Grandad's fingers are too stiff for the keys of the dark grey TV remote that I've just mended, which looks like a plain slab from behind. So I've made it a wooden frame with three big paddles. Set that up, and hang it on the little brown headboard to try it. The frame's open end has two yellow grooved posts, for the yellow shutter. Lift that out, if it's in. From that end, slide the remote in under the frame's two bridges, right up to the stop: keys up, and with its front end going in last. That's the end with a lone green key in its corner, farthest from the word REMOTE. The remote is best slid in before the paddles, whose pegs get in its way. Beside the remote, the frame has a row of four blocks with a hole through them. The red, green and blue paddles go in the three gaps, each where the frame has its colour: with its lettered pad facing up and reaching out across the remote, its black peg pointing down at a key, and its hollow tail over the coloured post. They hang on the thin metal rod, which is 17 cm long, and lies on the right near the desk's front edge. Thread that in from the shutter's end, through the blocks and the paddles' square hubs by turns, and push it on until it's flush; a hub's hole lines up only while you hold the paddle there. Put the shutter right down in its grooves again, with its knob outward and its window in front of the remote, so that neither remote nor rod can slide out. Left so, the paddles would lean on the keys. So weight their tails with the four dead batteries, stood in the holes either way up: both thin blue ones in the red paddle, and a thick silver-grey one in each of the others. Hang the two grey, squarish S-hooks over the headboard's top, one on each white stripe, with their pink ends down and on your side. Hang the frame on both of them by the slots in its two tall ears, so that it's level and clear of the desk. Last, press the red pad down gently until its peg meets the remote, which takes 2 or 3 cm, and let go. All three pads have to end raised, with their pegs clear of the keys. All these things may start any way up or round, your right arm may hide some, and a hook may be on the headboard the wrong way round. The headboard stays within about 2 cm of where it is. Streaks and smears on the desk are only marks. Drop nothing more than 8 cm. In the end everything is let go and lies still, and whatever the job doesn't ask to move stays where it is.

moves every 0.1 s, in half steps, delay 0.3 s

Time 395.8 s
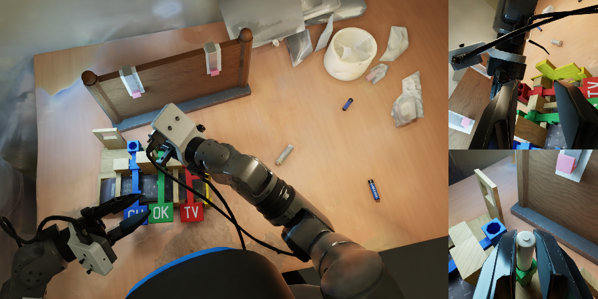C570 R469645312423543547554505584013e538633264 L472633275584515552528571435030e437618210

R502510501
R502512499
R502514499
R501516496
R501512496
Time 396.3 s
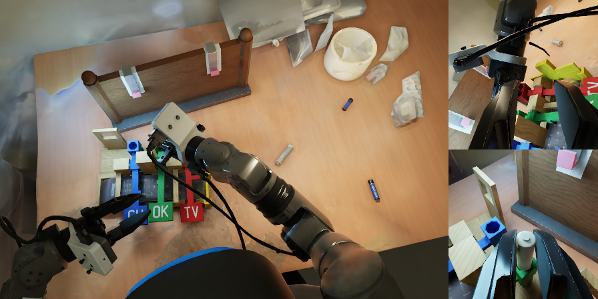C570 R469646312422543546554507584013e538633264 L472633275584515552528571435030e437618210

R502508499
R502504499
R502504499
R502504499
R502506499
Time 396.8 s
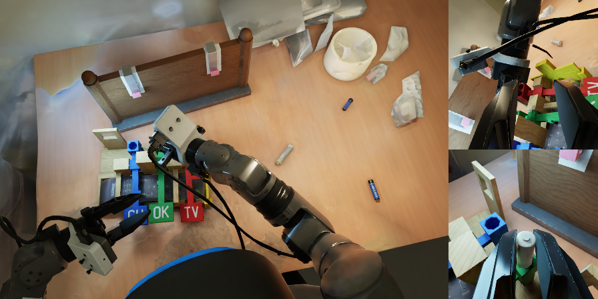C570 R469648311422543546554507584013e538633264 L472633275584515552528571435030e437618210

R502504499
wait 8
R500500500500500500514
R500500500500500500508
R500500500500500500505
hold
hold
hold
hold
